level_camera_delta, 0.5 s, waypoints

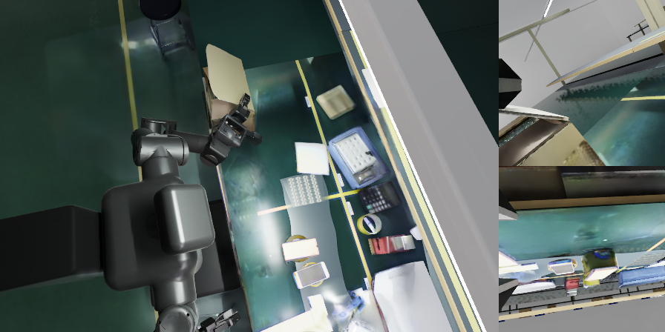R -57 1131 -210, 84 34 43, 38 -93 -1, 58. L -14 952 608, 30 21 93, -55 83 -1, 0. Camera 1213, 0 95 32, 100 0 0

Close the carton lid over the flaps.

R500500500500500500501 L443516490494502502500
